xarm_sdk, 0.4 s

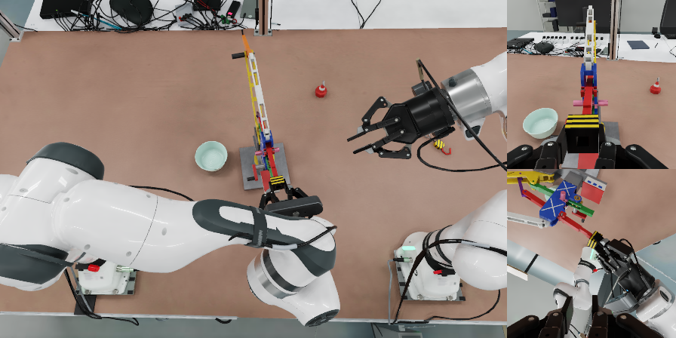R 168 -188 486, -17 80 -58, -83 -43 -35, 26. L 142 -32 293, 88 20 -42, 21 -98 -2, 35. Camera -124 9 1060, 38 3 -93, 2 -100 -3
right.set_servo_cartesian([167.9, -188.1, 486.3, -148.9, 47.6, -38.6])
right.set_gripper_position(244)
left.set_servo_cartesian([142.0, -32.1, 293.0, -176.9, -64.9, 9.1])
left.set_gripper_position(334)

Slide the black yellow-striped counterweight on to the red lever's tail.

right.set_servo_cartesian([167.9, -188.0, 486.5, -148.8, 47.7, -38.4])
right.set_gripper_position(247)
left.set_servo_cartesian([147.3, -32.4, 288.6, -177.3, -64.3, 8.5])
left.set_gripper_position(2)
